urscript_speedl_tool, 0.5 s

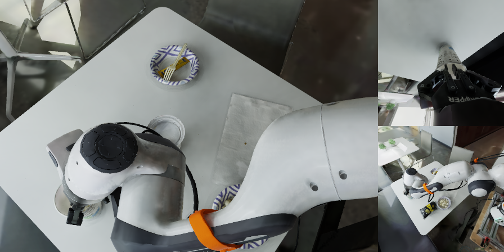R -242 668 160, -40 92 2, -8 -1 -100, 22. Camera 765, 0 89 45, 100 -1 0

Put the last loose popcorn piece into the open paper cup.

speedl(in_tool([0.001, -0.001, 0.000, 0.00, 0.00, 0.00]), a=5)
rq_move(192)
